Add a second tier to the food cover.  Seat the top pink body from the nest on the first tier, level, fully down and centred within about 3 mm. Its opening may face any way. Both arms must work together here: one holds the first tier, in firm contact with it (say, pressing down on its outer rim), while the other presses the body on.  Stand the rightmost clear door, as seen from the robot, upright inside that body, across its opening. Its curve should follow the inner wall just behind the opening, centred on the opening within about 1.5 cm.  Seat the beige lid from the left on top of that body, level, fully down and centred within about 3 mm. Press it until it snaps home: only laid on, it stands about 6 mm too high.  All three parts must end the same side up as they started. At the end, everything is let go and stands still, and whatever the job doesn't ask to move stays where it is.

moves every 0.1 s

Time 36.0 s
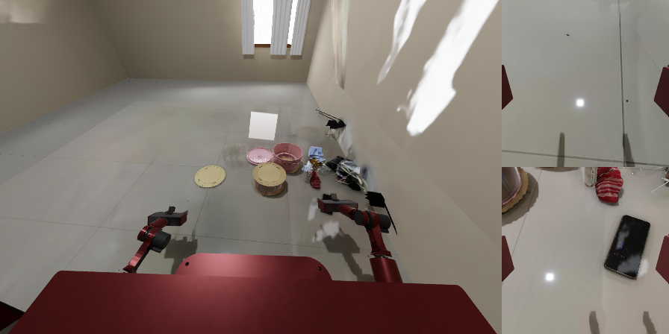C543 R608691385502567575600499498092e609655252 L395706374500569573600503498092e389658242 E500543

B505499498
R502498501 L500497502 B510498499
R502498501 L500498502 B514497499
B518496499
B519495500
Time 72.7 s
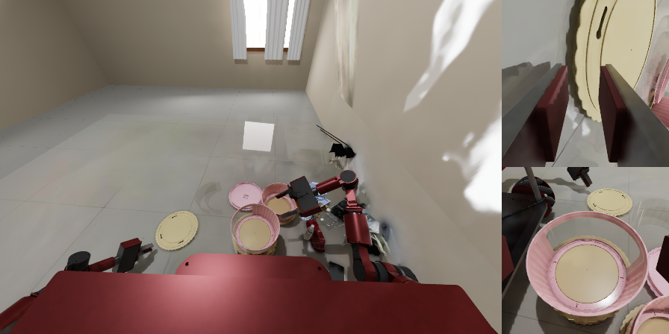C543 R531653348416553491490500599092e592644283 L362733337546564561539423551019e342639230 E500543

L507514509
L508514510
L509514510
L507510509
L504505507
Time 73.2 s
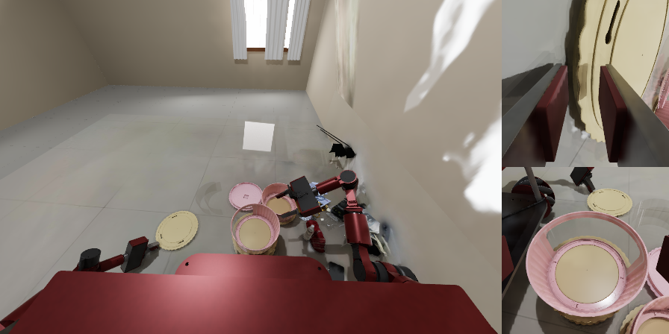C543 R531653348416553491490500599092e592644283 L366740341546564561538423551019e347643237 E500543

L503502506
L504500506
L504500506
L504500506
L503500504
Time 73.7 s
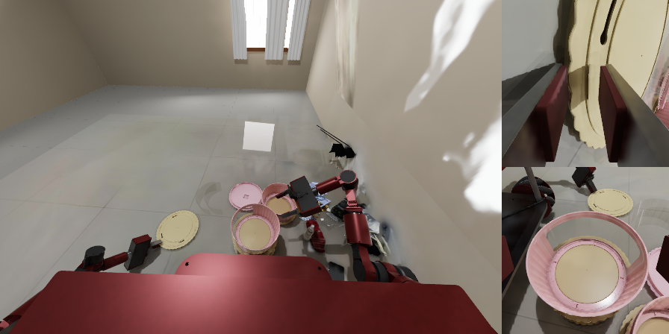C543 R531653348416553491490500599092e592644283 L368740344547564561539423551019e347644239 E500543

hold
hold
hold
L499500500500500500488
L500500500500500500488
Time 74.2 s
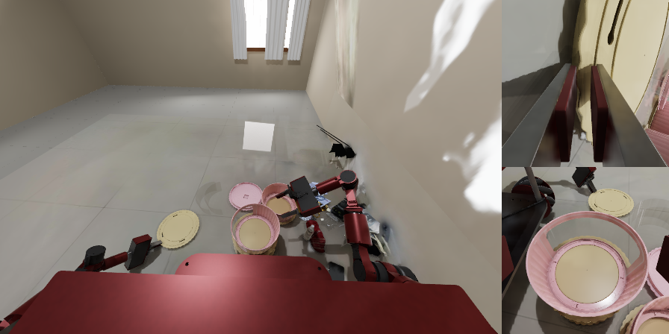C543 R531653348416553491490500599092e592644283 L369740344547564561539423551008e348644239 E500543

hold
hold
hold
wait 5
L501492501505499496500
L502484503511499493500
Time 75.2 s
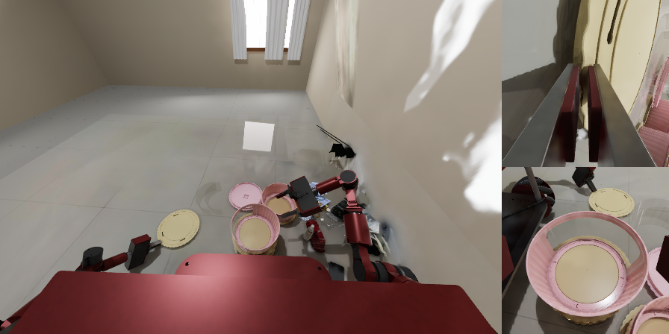C543 R531653348416553491490500599092e592644283 L369738344549559564536419547005e350645239 E500543

L502480503513499490496
L502478504514499489500
L503477505515499489500
L503477504515500488500
L502471503515502488500
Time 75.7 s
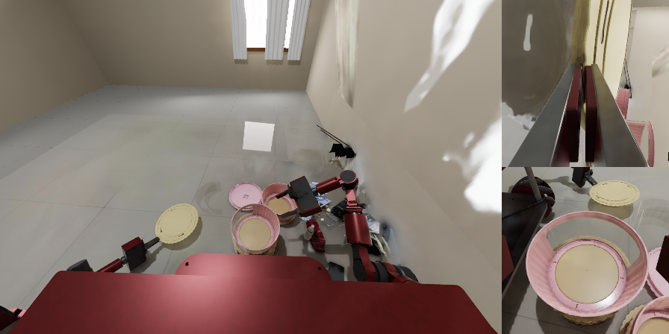C543 R531653348416553491490500599092e592644283 L371726345559528576517404523002e359649244 E500543

L503464502516503488499
L507461500516505488499
L510458500515507488499e494490542
L521459502508508493499
L531462503502508498499
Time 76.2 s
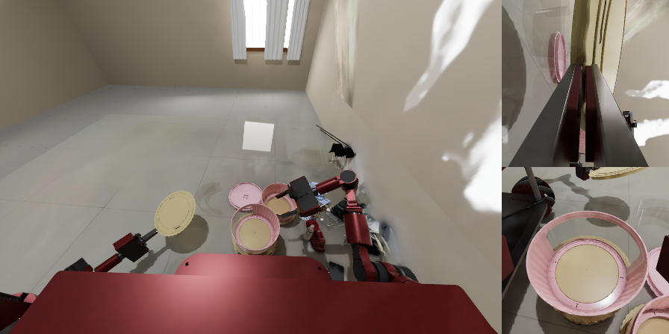C543 R531653348416553491490500599092e592644283 L376706347569500572500400500002e359648254 E500543

L538466496500509501499
L539469495500509501499
L539468497500508500499
L539467498500508500499
L540471498500509500499
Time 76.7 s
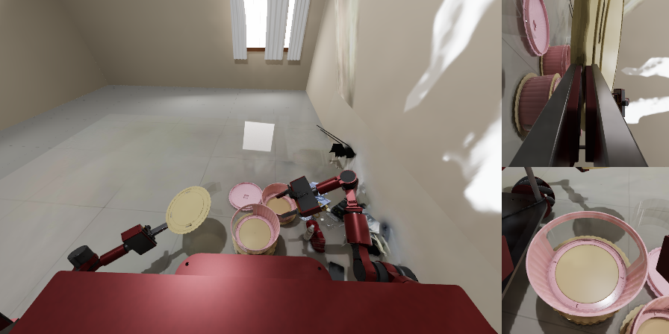C543 R531653348416553491490500599092e592644283 L397687345580500560500400500002e363651236 E500543

L542474499500509500499
L544480499500509500499
L546486499500509500499e514506505
L549493500500508500499e519508509
L551498501501508500499
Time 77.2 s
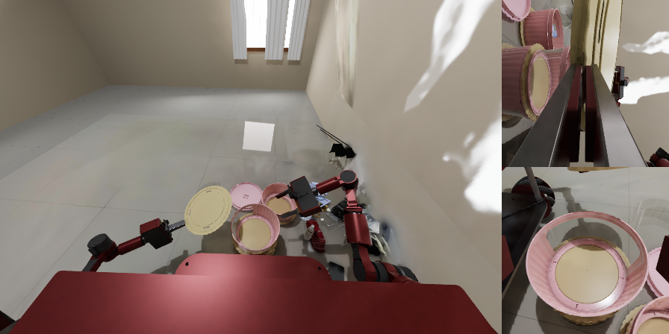C543 R531653348416553491490500599092e592644283 L424679343590500544500400501002e368653237 E500543

L551501500501509500499
L552501500500509500499
L553501500500509500499
L553501500500509500499
L552501501500509500499
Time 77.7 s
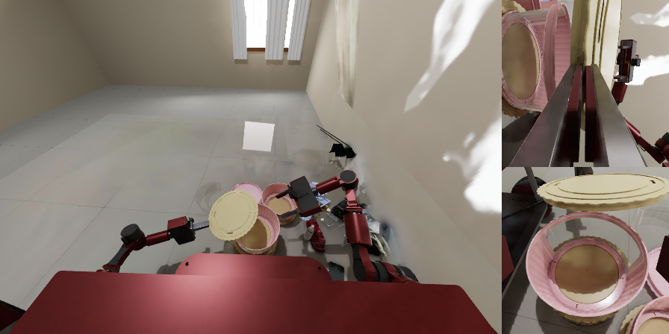C543 R531653348416553491490500599092e592644283 L453679342596500528500400500002e377656246 E500543

L552501501500509500499e527504522
L544502500500507500499e526504517
L536502500500505500499
L530503499500503499499
L527504499501502499499
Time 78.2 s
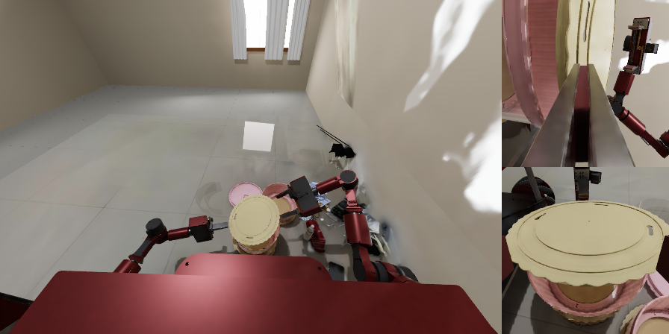C543 R531653348416553491490500599092e592644283 L474681341598500518500400501000e388658254 E500543

L515502500
L503500500
hold
hold
hold
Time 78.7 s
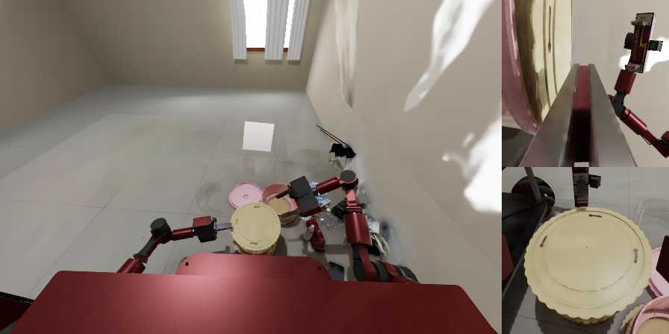C543 R531653348416553491490500599092e592644283 L477681341598499517499400500000e390658255 E500543

hold
hold
hold
hold
hold
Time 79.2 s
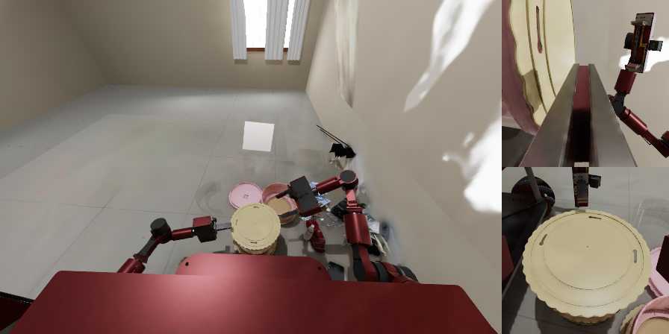C543 R531653348416553491490500599092e592644283 L477681341598499517499400500000e390658254 E500543

hold
hold
R491507500500500501486 L486501497
R483515499500500501486 L472501494
R473522497500500500469 L469507493500500500515
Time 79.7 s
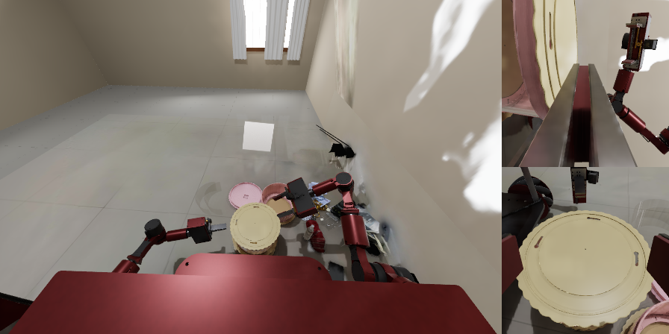C543 R526657349415552492490500599070e590645282 L469682340598499518499400500005e386657253 E500543

R466527496500500500472 L471511493500500500515
R464529495499500500465 L471513493499500500519
R465529495499500500470 L471514492499501500515
R467528496500500500468 L484508496
R470528497500500500473 L496502500
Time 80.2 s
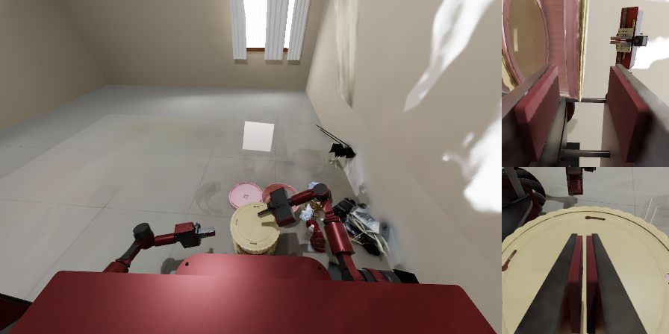C543 R508673348415552492490500600001e581646278 L456688337598500517500400501030e380656253 E500543

R482525497
R493522498
R498512500
R499503500
hold
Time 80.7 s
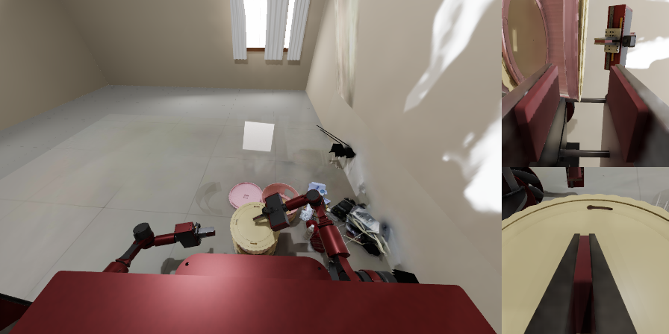C543 R504680347415552491490501599000e579647277 L456688337599500517500400501030e380656253 E500543

hold
R500502500
R501505500
R501506500
R500505500
R500504500
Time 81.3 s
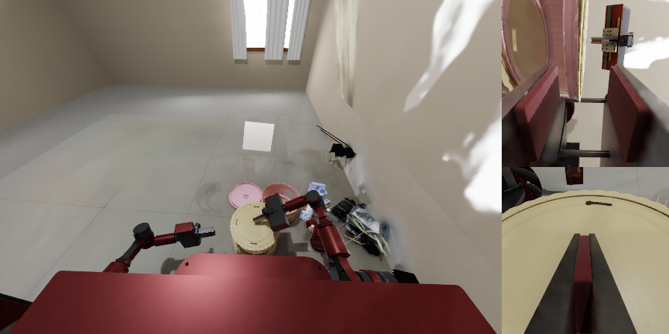C543 R504682347415552491490501600000e580647277 L456688337599500517500400501030e380656253 E500543

R500504500
R500504500
hold
R500502500
R500502500
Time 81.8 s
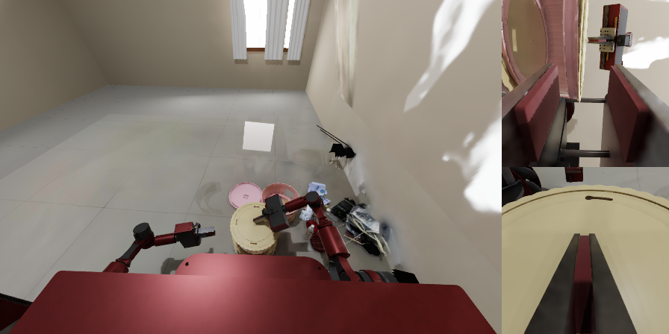C543 R504683347415552491490501600000e580647277 L456688337599500517500400501030e380656253 E500543

R500502500
R500503500
R500503500
R500502500
R500502500
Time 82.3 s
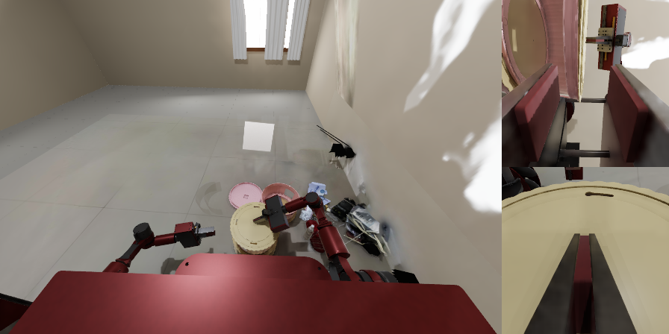C543 R504685347415552491490501600000e580647277 L456688337599500517500400501030e380656253 E500543

R500503500
R500503500
R500502500
R500502500
R500502500
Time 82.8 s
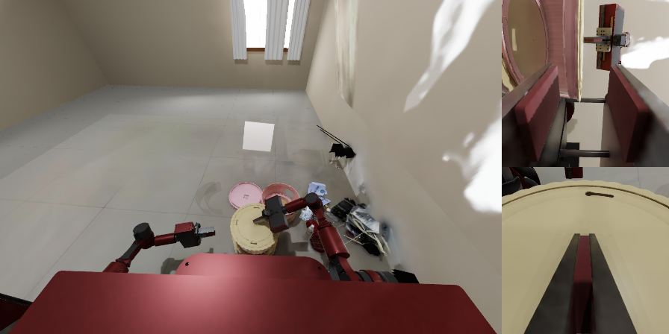C543 R504686347415552491490501600000e580647277 L456688337599500517500400501030e380656253 E500543

hold
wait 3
R501492500
R502483500
R514475502500500500514
R526471504500500500514
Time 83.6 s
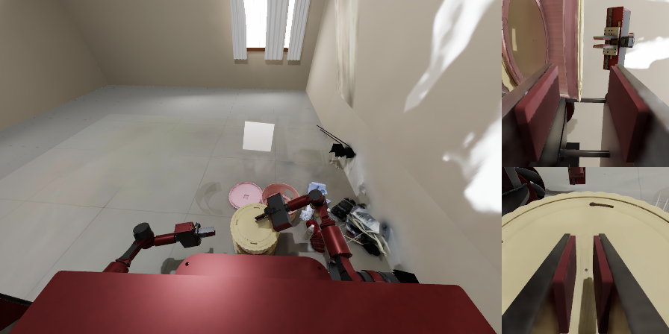C543 R508679347415552490490501599013e582647277 L456688337599500517500400501030e380656253 E500543

R534469505500500500521
R538468505500500500517
R531474504500501500512
R523480504500501500509
R512490502
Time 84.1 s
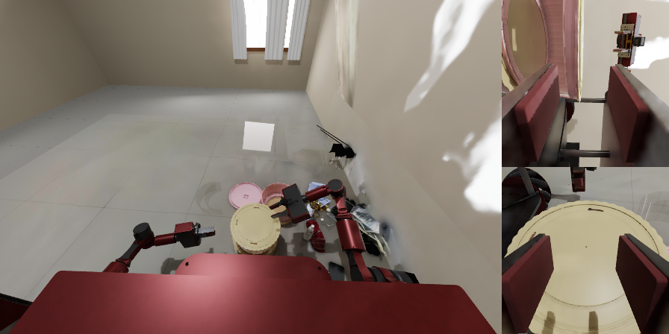C543 R524665348415552491490501600040e589646280 L456688337599500517500400501030e380656253 E500543

R503498501
hold
hold
hold
hold
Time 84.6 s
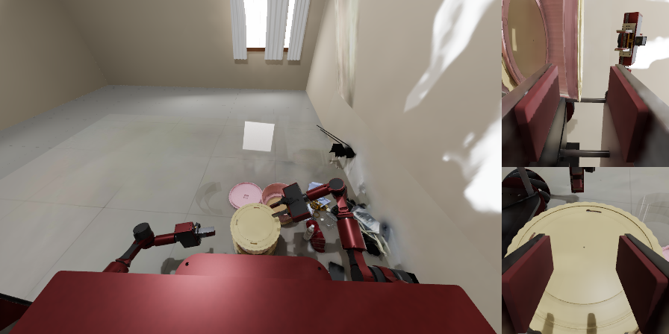C543 R524664349415552491490501600040e590646280 L456688337599500517500400501030e380656253 E500543

hold
hold
hold
hold
hold
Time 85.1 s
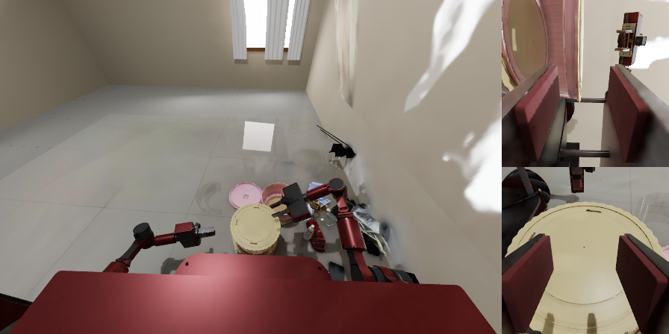C543 R524664349415552491490501600040e590646280 L456688337599500517500400501030e380656253 E500543

hold
hold
hold
hold
hold
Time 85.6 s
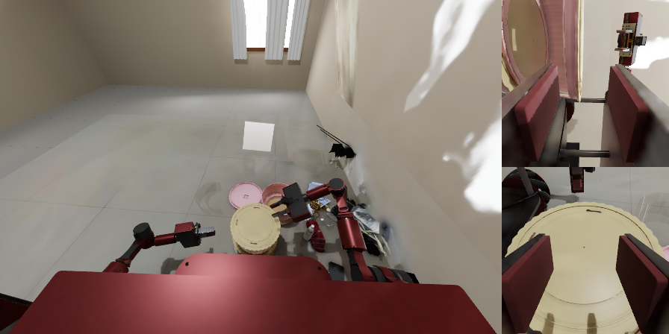C543 R524664349415552491490501600040e590646280 L456688337599500517500400501030e380656253 E500543

done
